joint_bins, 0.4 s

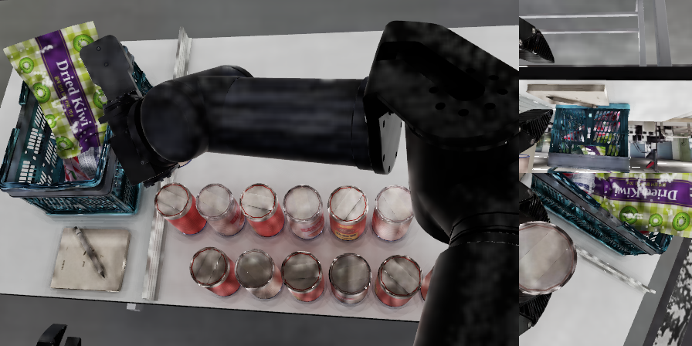R joints 100 -160 -82 -94 -120 25 -56, 489 69 217, 48 24 -85, 44 -90 0, 64. L joints 43 35 -29 -94 126 -24 -44, 183 289 32, 95 -4 -31, 31 -2 95, 54. Camera 145 -206 866, 38 16 -91, 3 -99 -16

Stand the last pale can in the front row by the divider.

118 144 138 97 153 155 167 122 128 128 128 128 128 128 128 141
